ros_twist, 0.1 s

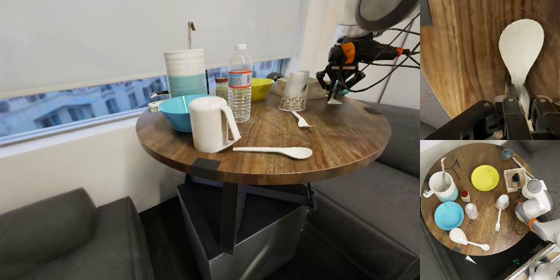R 445 -189 17, 11 -18 -98, 84 54 0, 12. Camera 205 489 191, 74 -48 -48, -57 -82 -7

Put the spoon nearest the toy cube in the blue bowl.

twist: {linear: {x: -0.049, y: 0.049, z: 0.019}, angular: {x: 0.00, y: 0.00, z: 0.00}}
gripper: {position: 0.000}
